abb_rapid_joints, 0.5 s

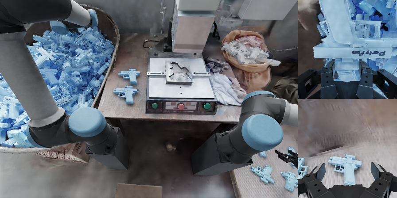R joints -296 -20 106 -145 -48 -131, 87 -826 202, 77 6 -63, 6 -100 -2, 85. L joints -167 -66 97 -152 -96 148, 676 590 687, 52 2 -85, -59 73 -34, 42. Camera -210 71 1169, 57 4 -82, 7 -100 0
T_ROB_R: MoveAbsJ [-296.1,-19.6,105.6,-144.8,-48.0,-130.9], vmax, fine, tool0;
T_ROB_R: g_MoveTo 84.8;
T_ROB_L: MoveAbsJ [-166.9,-66.3,97.3,-152.1,-95.6,148.0], vmax, fine, tool0;
T_ROB_L: g_MoveTo 42.1;

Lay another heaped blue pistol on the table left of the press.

T_ROB_R: g_MoveTo 85.0;
T_ROB_L: MoveAbsJ [-183.2,-70.0,92.9,-126.4,-91.4,158.2], vmax, fine, tool0;
T_ROB_L: g_MoveTo 1.9;
